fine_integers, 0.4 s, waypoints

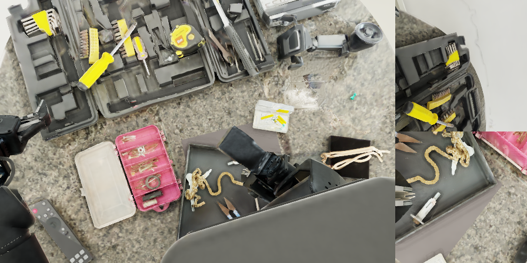R 202 -90 50, 20 16 -97, 61 -79 0, 12. L 457 317 142, 77 -25 -58, -28 -96 4, 107. Camera 159 40 903, 19 -5 -98, -27 -96 0
20207,-8958,4982,-28683,-9799,-3787,1153,45716,31652,14193,26291,-3521,13463,10660

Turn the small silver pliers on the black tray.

19924,-8654,4987,-28290,-10794,-3731,0,45716,31652,14193,26291,-3521,13463,10660
